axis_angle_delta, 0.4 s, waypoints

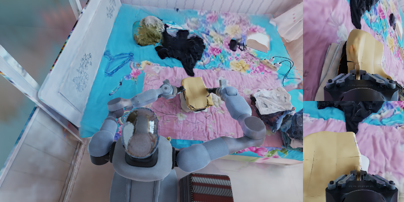R 650 -459 157, 61 20 -76, 25 -97 -5, 10. L 622 -267 160, 52 -58 -63, 17 -65 74, 10. Camera -176 -44 1273, 51 3 -86, 9 -100 2

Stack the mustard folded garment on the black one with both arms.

right position: -0.2 -0.5 -2.0; rotation: 0.33 0.93 0.15 0.6; gripper: 0.0
left position: -0.2 -0.9 -1.6; rotation: -0.58 0.02 -0.81 0.3; gripper: 0.0
